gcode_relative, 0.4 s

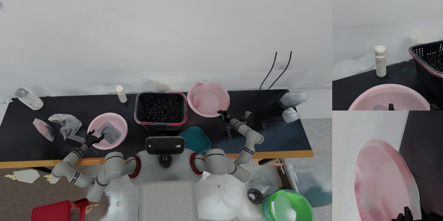R 375 -383 256, 75 34 -57, -52 -23 -82, 15. L 248 421 281, 78 -31 -54, -38 -92 -3, 63. Camera -191 9 1435, 45 -2 -89, -4 -100 0

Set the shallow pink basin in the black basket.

T1 G91 G1 X8.2 Y54.3 Z36.4 A0.1 B0.0 C6.0 S0.0
